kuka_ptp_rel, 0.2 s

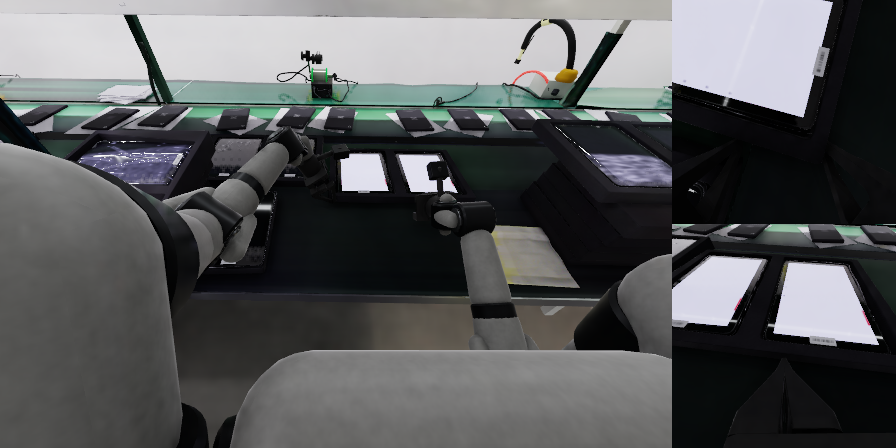R joints 8 7 -2 -125 1 59 -6, 602 -180 28, 82 9 -56, 12 -99 0, 0. L joints -41 11 -24 -62 -23 27 -73, 661 79 23, 12 -47 -87, -97 -25 0, 90. Torso joints 550. Base. Camera 65 61 500, 69 0 -72, 0 -100 1

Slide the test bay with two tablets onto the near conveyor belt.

R: PTP_REL {A1 -2.62, A2 0.13, A3 -0.41, A4 1.69, A5 0.47, A6 6.87, A7 -0.41}
L: PTP_REL {A1 -1.31, A2 -2.28, A3 0.72, A4 3.40, A5 -1.42, A6 -0.31, A7 -1.08}
L: GRIP(89.4)
SET_base({forward 0.3, left 0.0, turn_left 0.18})
